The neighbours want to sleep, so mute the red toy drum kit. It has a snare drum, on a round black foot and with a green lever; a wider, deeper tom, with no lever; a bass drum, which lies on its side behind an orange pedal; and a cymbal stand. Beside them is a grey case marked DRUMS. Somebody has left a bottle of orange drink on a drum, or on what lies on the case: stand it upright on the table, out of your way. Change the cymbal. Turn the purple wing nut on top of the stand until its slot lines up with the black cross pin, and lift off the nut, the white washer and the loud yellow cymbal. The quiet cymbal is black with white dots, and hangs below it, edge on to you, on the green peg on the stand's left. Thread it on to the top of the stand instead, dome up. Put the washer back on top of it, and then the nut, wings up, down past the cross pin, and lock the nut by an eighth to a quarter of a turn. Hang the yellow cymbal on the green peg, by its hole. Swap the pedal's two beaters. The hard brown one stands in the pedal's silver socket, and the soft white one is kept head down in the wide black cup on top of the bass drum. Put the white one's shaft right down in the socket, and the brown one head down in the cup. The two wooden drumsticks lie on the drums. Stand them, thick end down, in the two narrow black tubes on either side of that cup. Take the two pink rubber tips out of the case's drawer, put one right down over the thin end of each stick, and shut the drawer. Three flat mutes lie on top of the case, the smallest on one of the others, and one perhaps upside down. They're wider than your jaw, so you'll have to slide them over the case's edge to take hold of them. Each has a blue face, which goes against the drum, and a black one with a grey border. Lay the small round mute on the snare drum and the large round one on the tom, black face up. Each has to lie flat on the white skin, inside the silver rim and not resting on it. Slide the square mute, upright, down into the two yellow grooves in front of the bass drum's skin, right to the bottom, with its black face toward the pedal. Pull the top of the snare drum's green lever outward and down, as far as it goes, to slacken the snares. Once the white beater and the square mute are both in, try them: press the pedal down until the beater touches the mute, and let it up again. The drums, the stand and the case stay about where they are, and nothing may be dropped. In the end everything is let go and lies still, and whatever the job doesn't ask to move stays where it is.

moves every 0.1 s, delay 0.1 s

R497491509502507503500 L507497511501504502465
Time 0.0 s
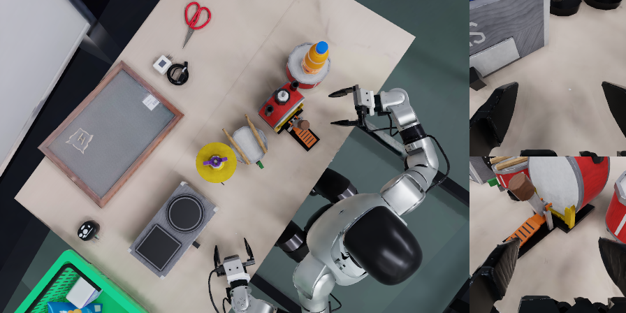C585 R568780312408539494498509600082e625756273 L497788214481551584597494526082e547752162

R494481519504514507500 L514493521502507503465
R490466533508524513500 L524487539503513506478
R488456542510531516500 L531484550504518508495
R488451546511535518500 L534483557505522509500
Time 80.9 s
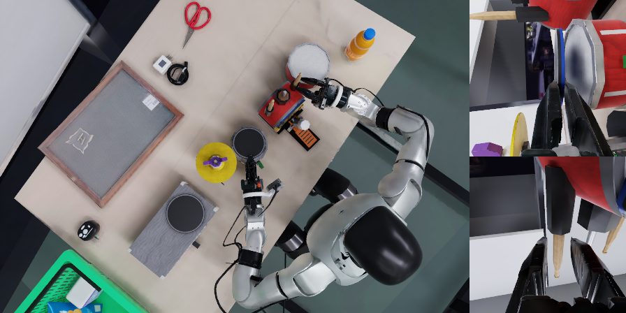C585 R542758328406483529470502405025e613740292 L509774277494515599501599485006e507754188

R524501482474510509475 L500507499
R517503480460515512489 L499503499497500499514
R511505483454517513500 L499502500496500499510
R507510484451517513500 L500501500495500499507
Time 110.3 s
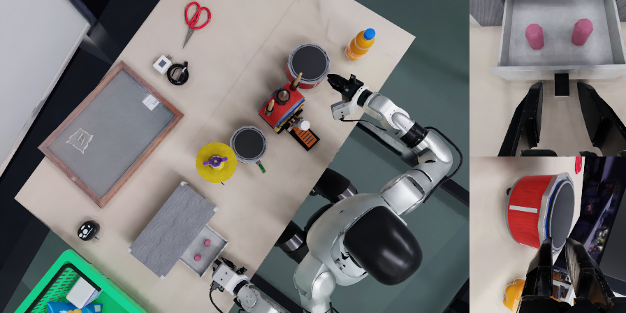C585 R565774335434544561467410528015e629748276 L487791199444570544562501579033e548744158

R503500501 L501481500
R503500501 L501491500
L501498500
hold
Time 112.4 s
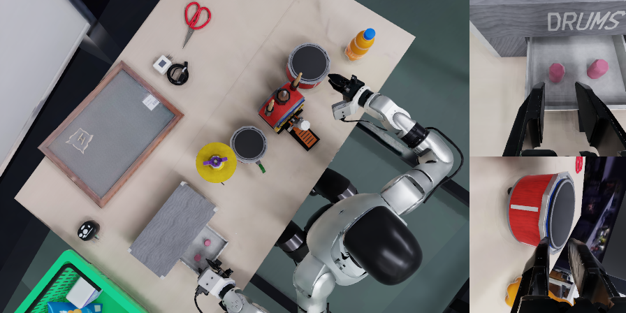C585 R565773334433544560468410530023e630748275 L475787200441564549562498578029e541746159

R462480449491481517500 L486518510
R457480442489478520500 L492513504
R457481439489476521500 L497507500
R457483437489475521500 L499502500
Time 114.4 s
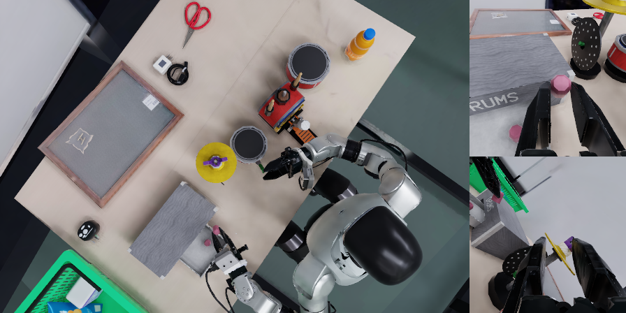C585 R517757262413471460502417556028e599767274 L487770225453530583584488552018e546752162

R500498496 L544471553525525512490
R500499498 L545472552525524511490
L545473551524524511490
L539478543520521509490
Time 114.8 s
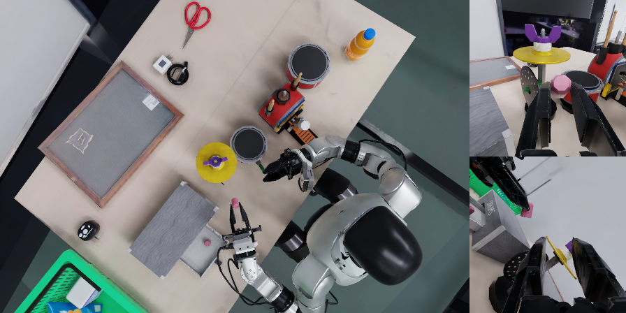C585 R517757260414470458501418557028e598767274 L500759244477496597597492523018e545761169

L533483534516517507490
L521492519509510503490
L513497509504506500490
L507499503502503499490
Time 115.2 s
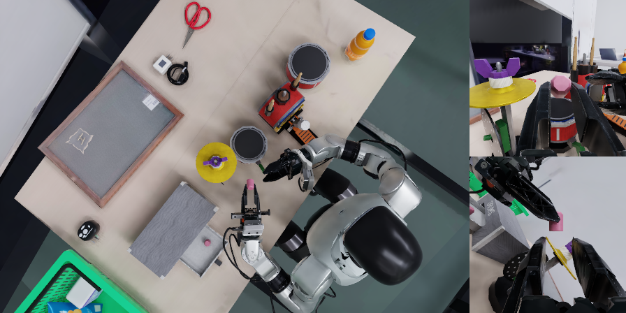C585 R517756260414470458502418557028e598767274 L510753256498476597600500502018e542768178

L505498502502502499490
L505497502
L505497502
L504497502
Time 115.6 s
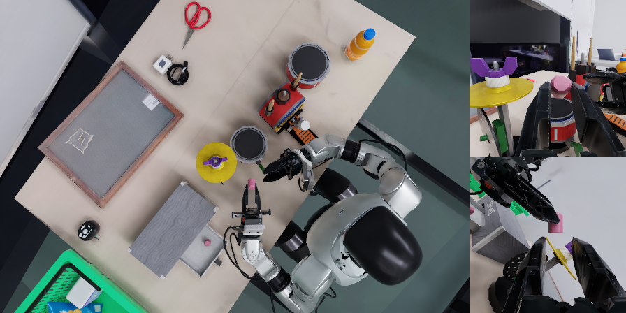C585 R517756260414470458502418557028e598767274 L511753257499475597600500501018e542768178

L503497501
L502498500
hold
hold
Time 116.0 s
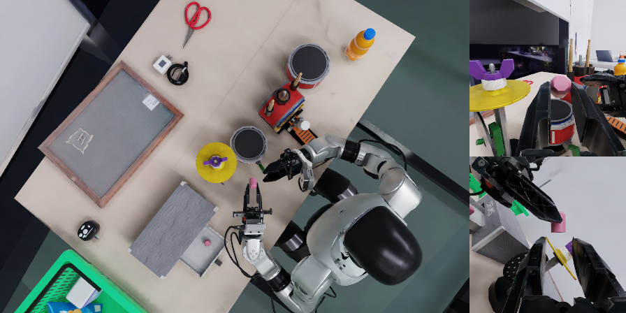C585 R517756260414470458502418557028e598767274 L511752257500474597600500500018e542768178

hold
R493498498501499501500
R486496495501497502500
R482497494501497501500
R483499493
R485499493
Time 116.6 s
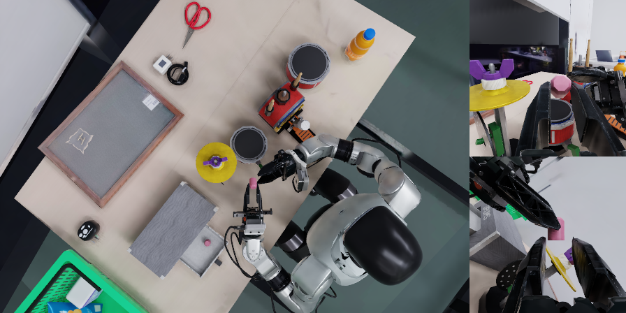C585 R513754258417468455502417556028e593767275 L512752257500474597600500500018e542768178

R485498493
R490500496
R495502499
R499503500
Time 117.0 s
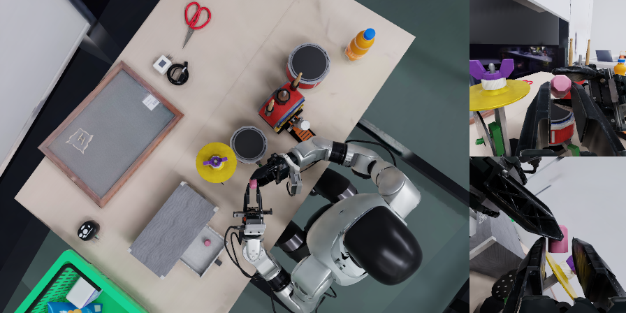C585 R509753256417468455502417556028e590767274 L512752257500474597600500500018e542768178

R499502500
R499501500500500500472
R499501500500500500472
R500501500500500500483
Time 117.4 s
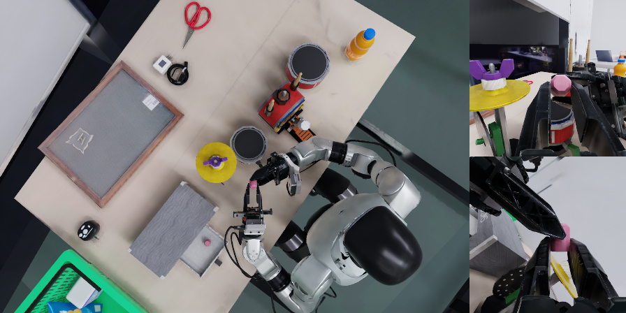C585 R509753256416468455501417556018e589767274 L512752257500474597600500500018e542768178

R500501500500500500483
R500500500500500500483
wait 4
L500500501500500500516
L500500501500500500516
L500500500500500500513
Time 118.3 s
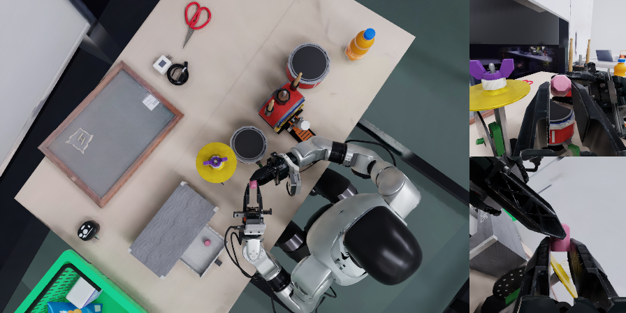C585 R508753256417468455502417556018e589767274 L512752257500474597600500500020e542768178

hold
hold
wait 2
L499503490
L500505481
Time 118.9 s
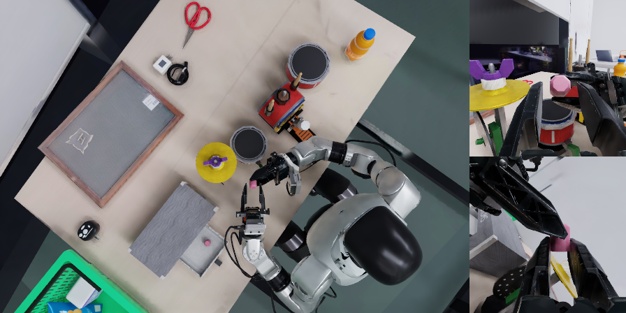C585 R508754256416468455501417556018e589767274 L512752257500474597600500500033e542768177

L491510466495499498495
L484514458489498497495
R506495512497502500490 L470520456477495496500
R512489523493504500490 L458524457469493495500
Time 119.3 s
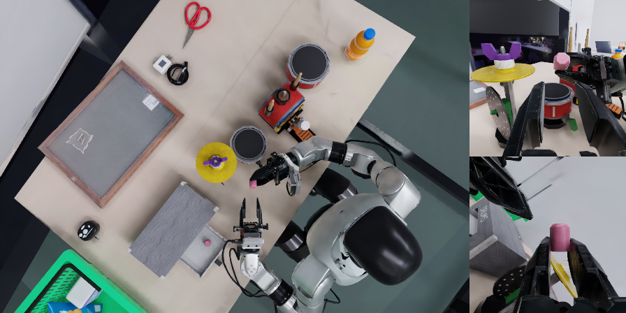C585 R509754256416468455501417556018e590767274 L509757245499485599600498501029e544762170

R521478542486510501490 L454529457466493495500
R526472554482514502490 L453530454467491495500
R530469561479518503490 L456534452469492496500
R530467562477520504490 L458535451471493498500
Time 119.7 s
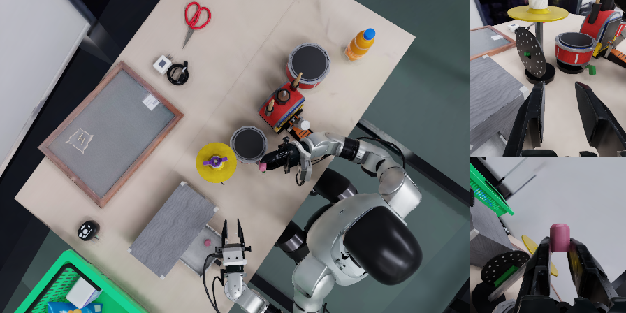C585 R516747270412463471509427568018e598766275 L496768230494526596600494508029e536750161

R531469563476523505490 L460538450474495500500
R531470565476525507490 L462542449474496502500
R530475568475526509490 L469537457479498502500
R530478569475527511490 L476531465483499502500
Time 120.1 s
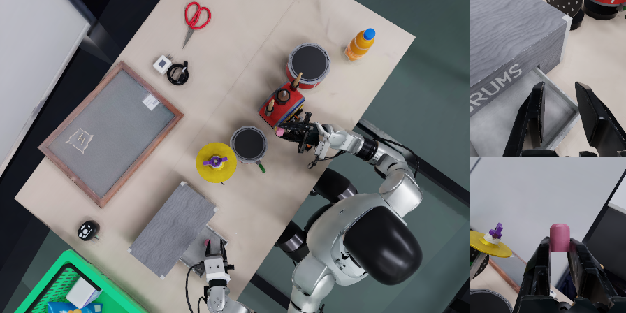C585 R525737292412454507533450580018e607766273 L485782215492555583599496513029e530745161

R528485572474527514490e490507491 L485518477490499502500
R527490573474527516490e480508494 L491507487494499502500
R521497564478522516490 L495500493
R517502553482517513490 L495498495
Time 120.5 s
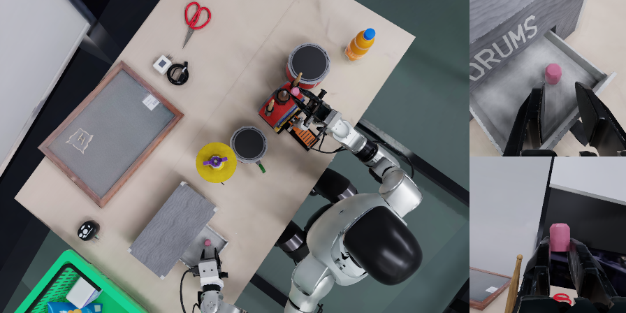C585 R534730316430448548563484576018e604768271 L481789209492563577599497513029e527745162

R510505531490510507490 L494497496
R506504514495505503490 L494497496
R502503504 L495498496
L496498497
